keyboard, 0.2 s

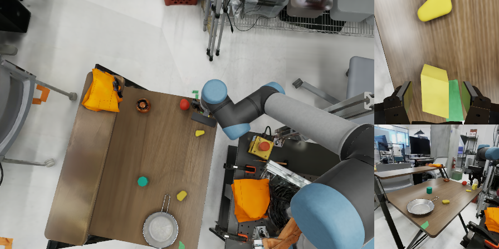R 81 988 229, 0 100 0, -94 0 35, 52. Camera 1025, 0 98 18, 100 0 0

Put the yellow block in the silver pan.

> a1
